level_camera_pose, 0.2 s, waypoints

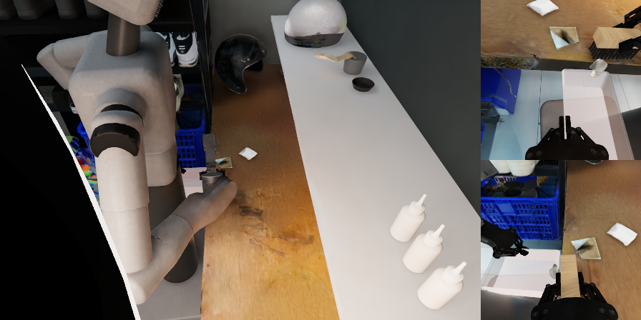R -101 826 793, -10 58 81, 99 0 12, 28. L -228 906 881, 74 66 -8, 3 -15 -99, 3. Camera 873, 0 69 72, 100 0 0
R475706448490558581599500512028 L443727470574566492503485401003

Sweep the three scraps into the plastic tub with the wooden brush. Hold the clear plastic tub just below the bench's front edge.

R476702450489557581599500513000 L443727472574566492503484401000
